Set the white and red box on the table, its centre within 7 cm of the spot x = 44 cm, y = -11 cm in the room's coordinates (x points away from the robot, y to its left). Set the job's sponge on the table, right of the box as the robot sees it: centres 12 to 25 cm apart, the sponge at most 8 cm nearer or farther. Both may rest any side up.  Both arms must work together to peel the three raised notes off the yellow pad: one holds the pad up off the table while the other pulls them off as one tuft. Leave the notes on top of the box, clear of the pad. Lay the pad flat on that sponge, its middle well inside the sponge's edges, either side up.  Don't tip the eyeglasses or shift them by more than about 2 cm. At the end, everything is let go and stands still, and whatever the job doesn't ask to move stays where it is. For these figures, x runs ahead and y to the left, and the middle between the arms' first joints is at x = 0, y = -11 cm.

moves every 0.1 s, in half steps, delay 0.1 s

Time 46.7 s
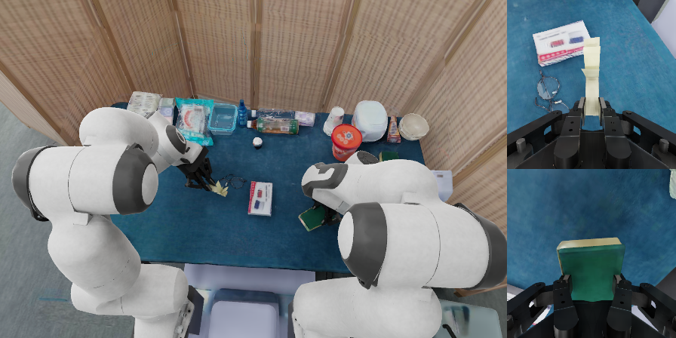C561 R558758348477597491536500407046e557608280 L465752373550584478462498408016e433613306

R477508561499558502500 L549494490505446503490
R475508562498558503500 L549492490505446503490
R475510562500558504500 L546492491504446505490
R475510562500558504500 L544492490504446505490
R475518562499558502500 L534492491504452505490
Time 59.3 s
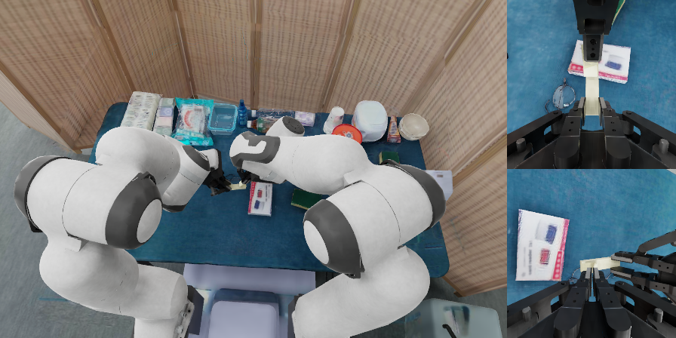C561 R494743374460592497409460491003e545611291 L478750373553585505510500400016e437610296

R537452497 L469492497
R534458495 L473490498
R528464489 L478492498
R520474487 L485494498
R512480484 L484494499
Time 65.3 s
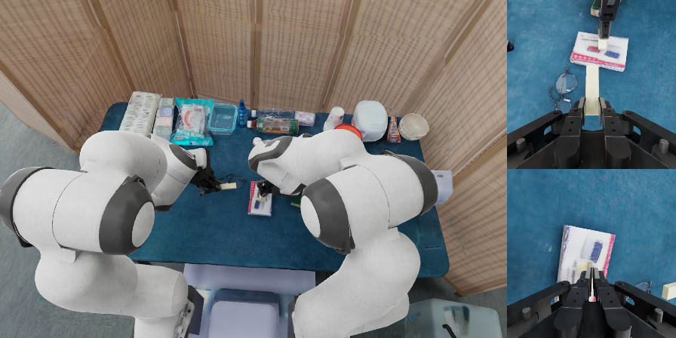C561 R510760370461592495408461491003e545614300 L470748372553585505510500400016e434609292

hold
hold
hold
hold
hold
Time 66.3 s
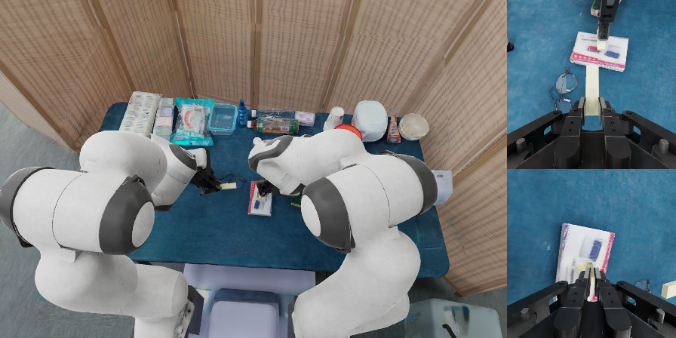C561 R510761370461592496409460491011e546615300 L470748372553585505510500400016e434609292

R501498498498500499540
R501498498498500499540
R501498498498500499540
R501498498498500499531
R501498498498500499522
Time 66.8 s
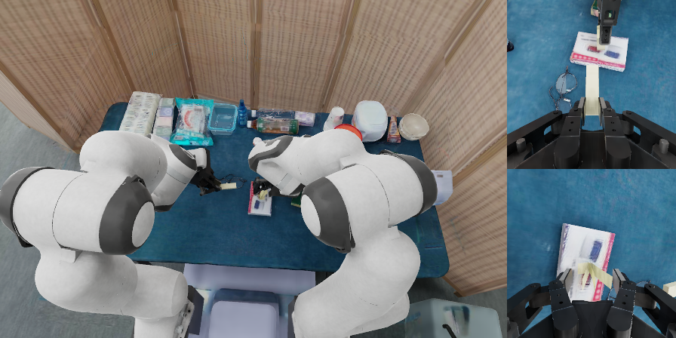C561 R510761370461592496409460491058e546615300 L470748372553585505510500400016e434609292

R501498498498500499512
hold
hold
hold
hold
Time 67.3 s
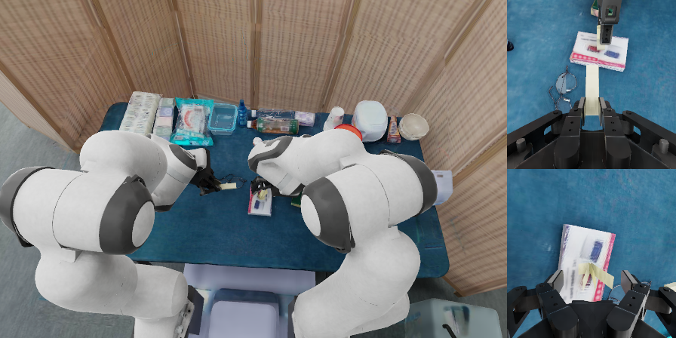C561 R510761370461592496408461491075e546614300 L470748372553585505510500400016e434609292

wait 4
R498470499
R497442501
R502414501
R504396500
R508388495
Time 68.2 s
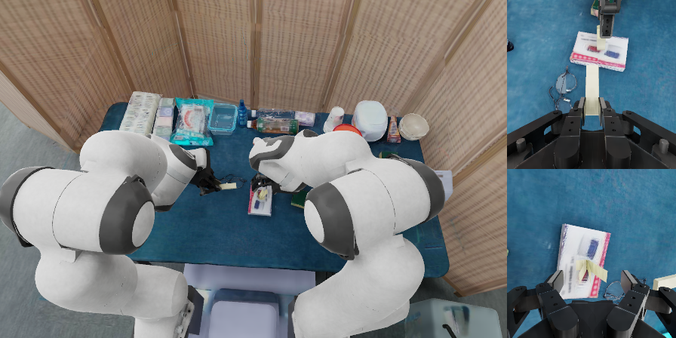C561 R510755370461592494408461491075e547613295 L470748372553585505510500400016e434609292

R532402489502504497500 L517488499
R555418483503504492500 L533478499
R574434480502506489500 L548468499
R589452478502506489500 L573464500500502500490
R595466479501506487500 L589462501500506500490
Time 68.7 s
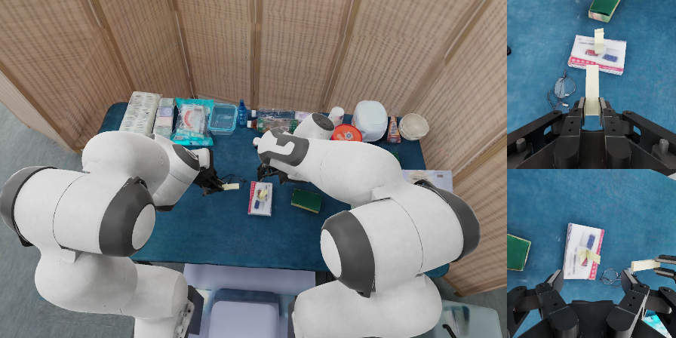C561 R517738371465593496407464492075e551608281 L473747371553585504508500400016e435609291

R600476479501506487500 L600464501500508500490
R570486482501506491500 L573472503
R567486483501506491500 L573480503499504502490
R572484483502504489500 L576488502499506502490
R583482483501504487500 L588492503499510502490
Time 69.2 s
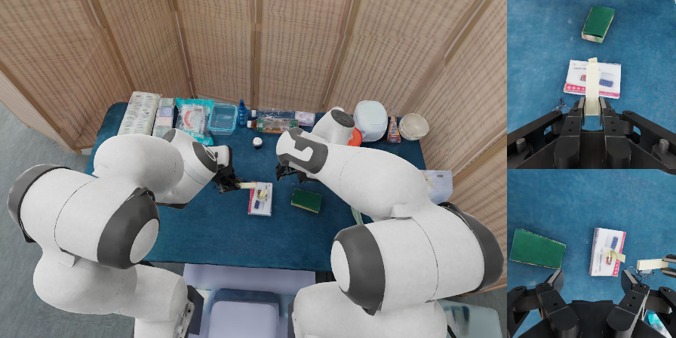C561 R533734370471596497404471496075e554607274 L488743371553585502502501400016e437609290

R565484486501504491500 L572498505497508501490
R568484486501506491500 L576500507497508501490
R572484486502506489500 L580504507497508501490
R585482484503506488500 L592502507496510502490
R563486485503504492500 L575502509496508502490
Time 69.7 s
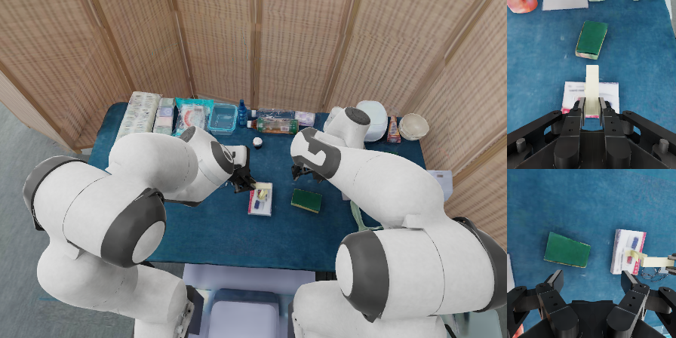C561 R547731369478598498402478499075e555607270 L502742370554584498495501400016e440609293

R566484484503504492500 L579502509496510502490
R571484485502502489500 L581504510498512503490
R582482485501504487500 L591504509498512503490
R561486489501504491500 L572504509498510503490
R566484489501504491500 L577504508498510503490
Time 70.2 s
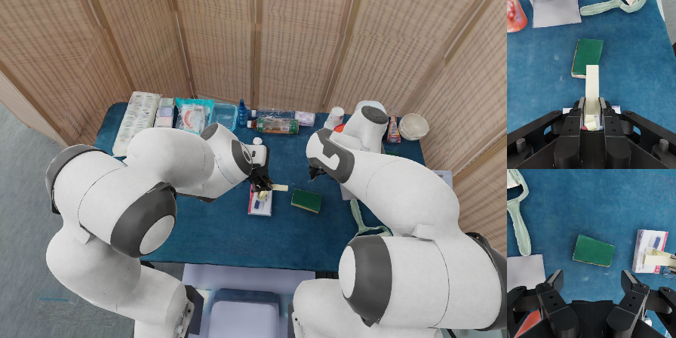C561 R562729367485599499401485502075e556607266 L517742369554584494487501401016e444611298

R571482492501504491500 L581504510498512503490
R582480492500504488500 L591504509498512503490
R561482496501502491500 L572504509498508503490
R565482498501504491500 L572514509498508503490
R569480498502502489500 L571522511498510503490
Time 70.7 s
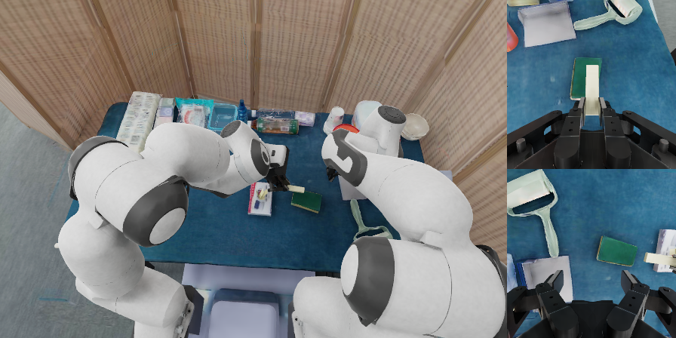C561 R575726365492600499400492505075e556607264 L531742368554584490479501402016e449614304

R581478498503504488500 L575530511500510504490
R584478498502504489500 L574550513498510503490
R575480497502504489500 L568566512498508503490
R552484499500502493500 L549560512498504503490
R527490502 L534562514
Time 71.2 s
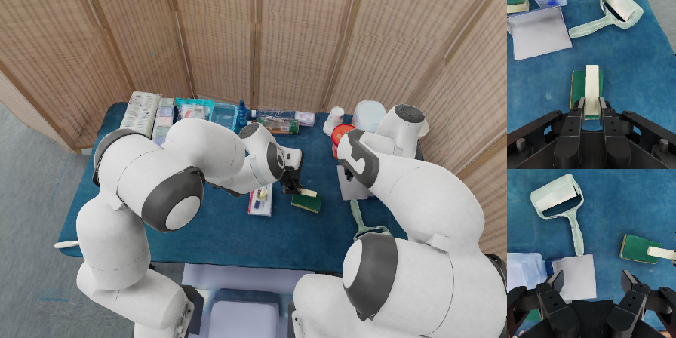C561 R590724364499600500400499508075e556607264 L542748368552584486473501404016e454619312

R507494504 L521556515
R499496506 L514550516
R499498506 L512536515
R499498506 L510530514
R499498506 L511524512
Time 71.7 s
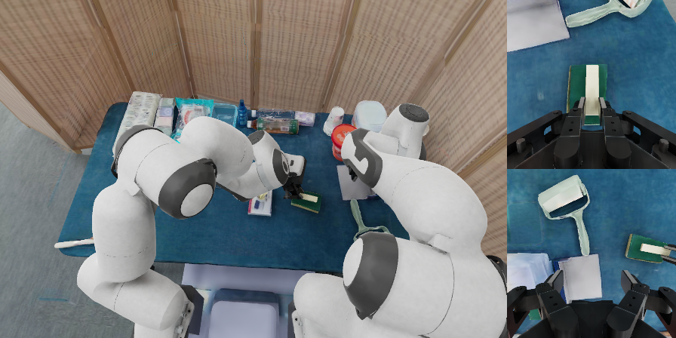C561 R592723364500600500400500509075e556607264 L545759368551585485473499404016e458625319

R499498506 L511520512
R498500503 L511518512
R498500503 L510518511
L510518511
L510516511
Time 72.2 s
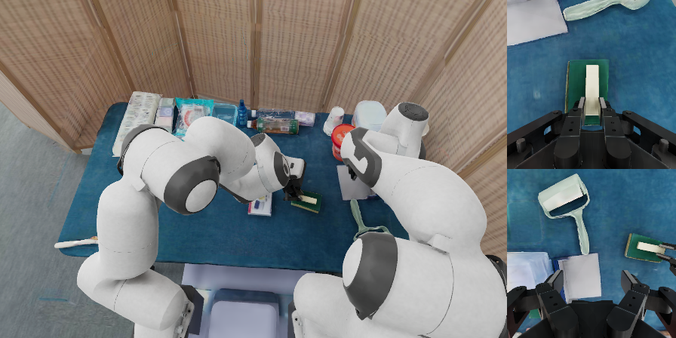C561 R592722365500600500400500508075e556607264 L545763368550585485472499404016e459627322

L510510511
L511504512
L511500512
L510496511
L510496511
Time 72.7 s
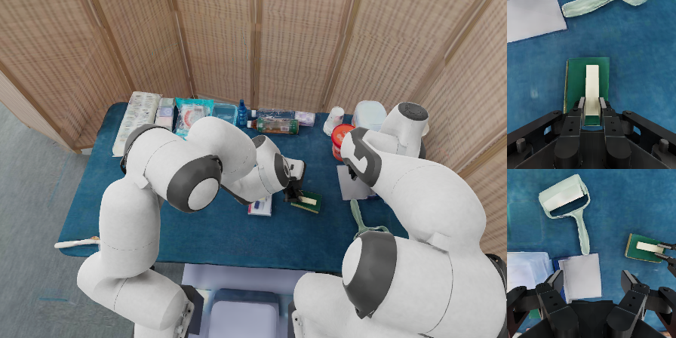C561 R592722365500600499400500508075e556607264 L545765368550585485472499404016e460629323

L508496510
L506498509
L505500508
L501500506
hold
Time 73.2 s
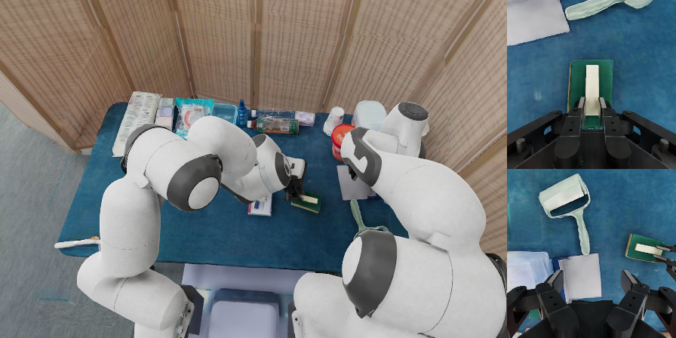C561 R592722365500600499400500508075e556607264 L546764369551585485473500404016e460629323

hold
hold
hold
hold
L499500497499502502526
L498500499499502502526
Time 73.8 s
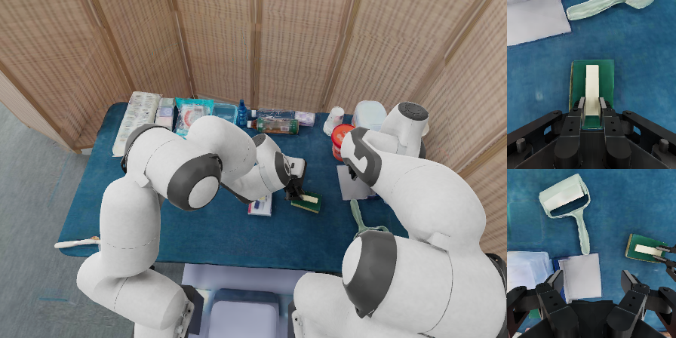C561 R592722365500600499400500508075e556607264 L546765370551585485473500404016e460629324

L498500499499502502526
L498500499499502502518
L498500499499502502510
hold
hold
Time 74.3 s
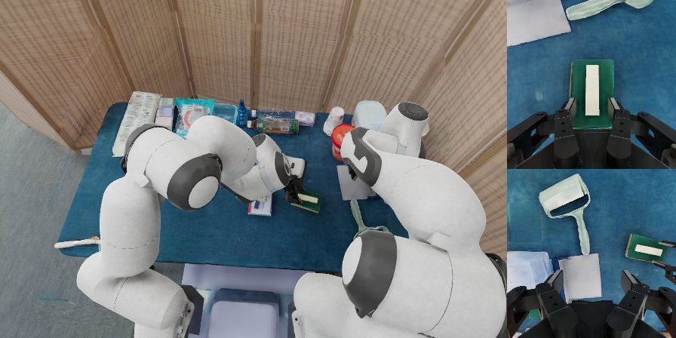C561 R592722365500600499400500508075e556607264 L546765370551585485472500404043e460629324

hold
hold
hold
hold
hold
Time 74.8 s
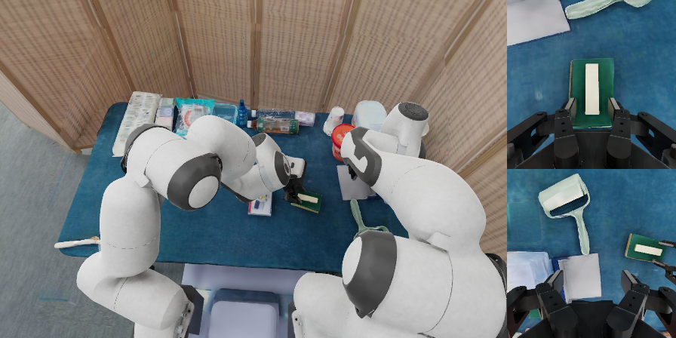C561 R592722365500600499400500508075e556607264 L546765370551585485472500404043e460629324

hold
L501474498
L501450498
L496410500
L491376499
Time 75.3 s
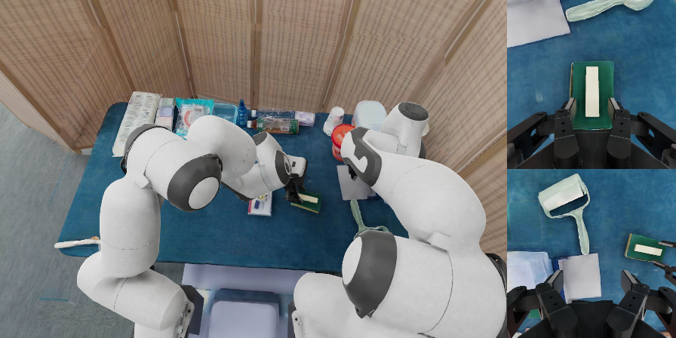C561 R592722365500600499400500508075e556607264 L547763370551585484472499404043e459628322

L468360499503500499508
L442356495504500500508
L406374489503500502519
L379394486502500504513
L362412487501498503531
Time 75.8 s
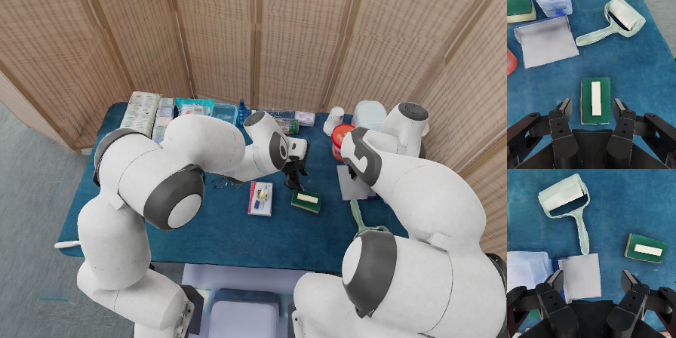C561 R592722365500600499400500508075e556607264 L543740373552584484471500404057e453618310

L355422488501498503523
L370434486502500504521
L389444485503502502514
L426464483504504500506
L456482480504504500500
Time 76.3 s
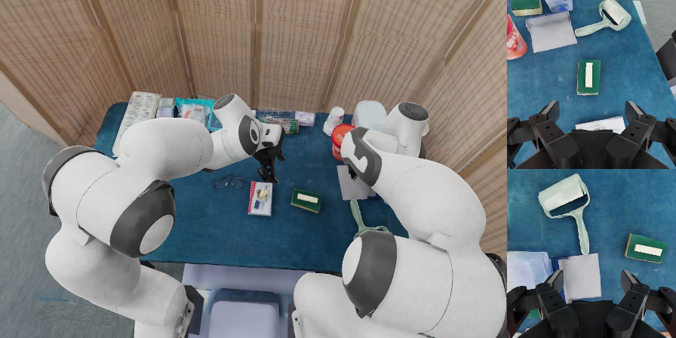C561 R592722365500600499400500508075e556607264 L523726374551584484474498404085e443611297

L475496480504504500500
L484504483504506500500
L485504486504504500500
L487502487504504500500
L490500489
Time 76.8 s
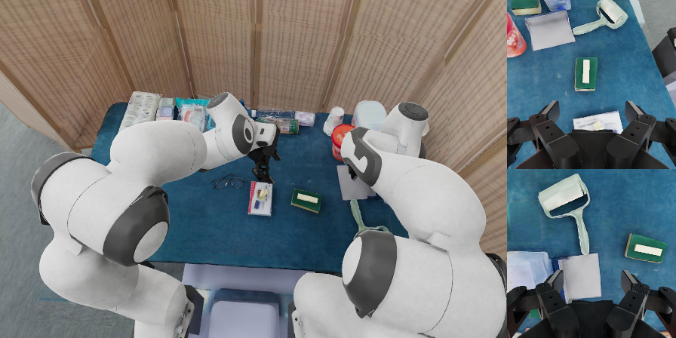C561 R592722365500600499400500508075e556607264 L520725373551585484473498404085e441610293

L493498493
L494498499
L499498502
L500500504
L502502504
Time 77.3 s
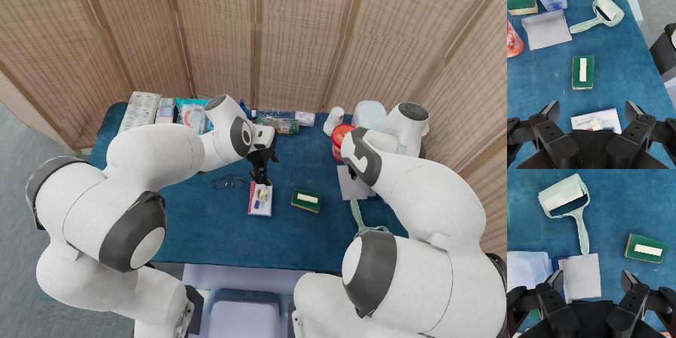C561 R592722365500600499400500508075e556607264 L518724371550585484472499404085e441609291

L504502505
L504502505
L504502505
L504502505
L505502503
L503502502
L503502502
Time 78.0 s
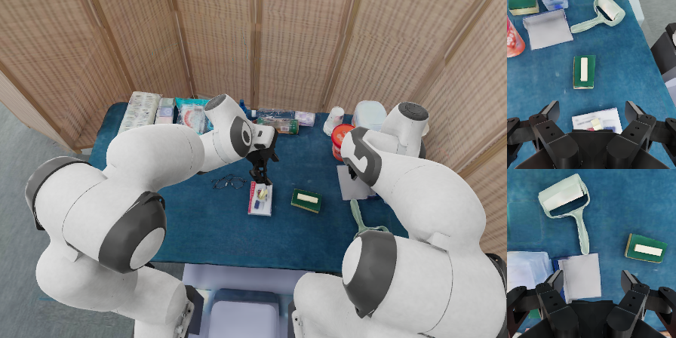C561 R592722365500600499400500508075e556607264 L518724372550585485472500404085e441609291

L503502502
L503502502
L503504502
L502504501
hold
hold
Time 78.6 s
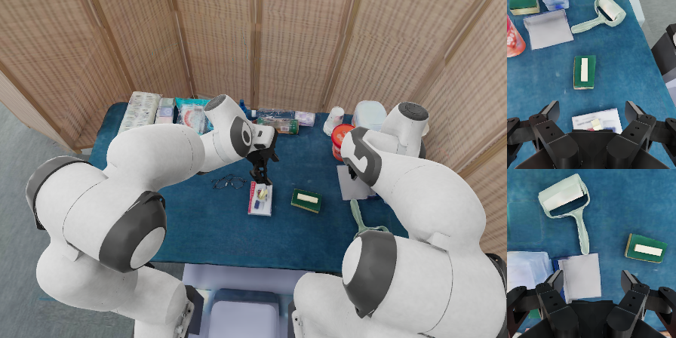C561 R592722365500600499400500508075e556607264 L518724372551585485472500404085e441609291

hold
hold
L503498502
L503498502
L502498501
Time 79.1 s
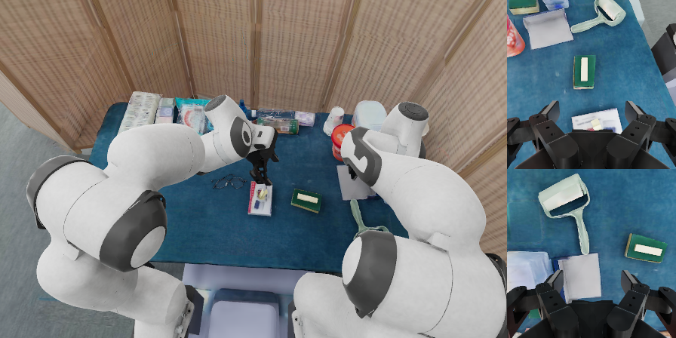C561 R592722365500600500400500508075e556607264 L518725372551585485472500404085e441609292

done
